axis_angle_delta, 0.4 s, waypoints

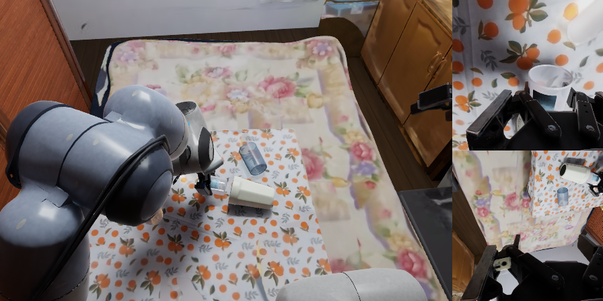R 326 -494 457, 46 24 -85, 2 96 28, 88. L 458 -32 42, -4 -16 -99, 96 -29 1, 55. Camera -127 -25 958, 62 -6 -78, -10 -100 0

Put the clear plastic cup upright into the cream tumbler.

right position: 0.0 0.0 0.0; rotation: 0.59 -0.54 0.61 0.1
left position: -0.1 -0.2 -0.1; rotation: -0.21 0.97 -0.11 0.4; gripper: 1.4
